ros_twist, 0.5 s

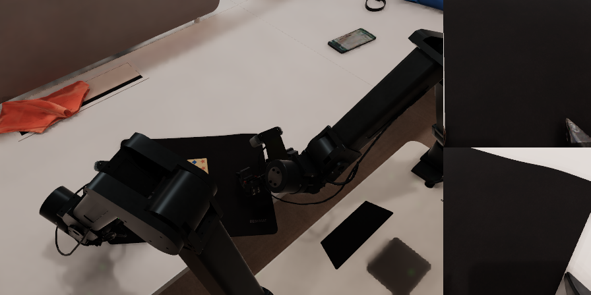R 270 63 18, 79 3 -61, -9 -98 -17, 87. L 400 330 14, 50 -61 -61, -73 -68 8, 87. Camera -59 442 704, 49 -41 -77, -64 -77 0

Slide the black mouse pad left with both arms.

right_twist: {linear: {x: 0.030, y: 0.076, z: 0.000}, angular: {x: 0.00, y: 0.00, z: 0.07}}
right_gripper: {position: 0.087}
left_twist: {linear: {x: 0.012, y: 0.079, z: 0.000}, angular: {x: 0.00, y: 0.01, z: 0.06}}
left_gripper: {position: 0.087}
